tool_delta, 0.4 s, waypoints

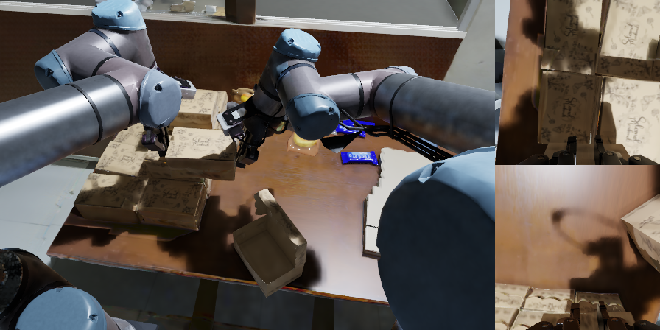R -24 581 543, -36 93 1, -4 -1 -100, 20. L -196 548 550, 7 100 0, 4 0 100, 20. Camera 764, -1 74 67, 100 1 0

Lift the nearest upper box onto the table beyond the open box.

R521481490499498496499 L470512501500500496499
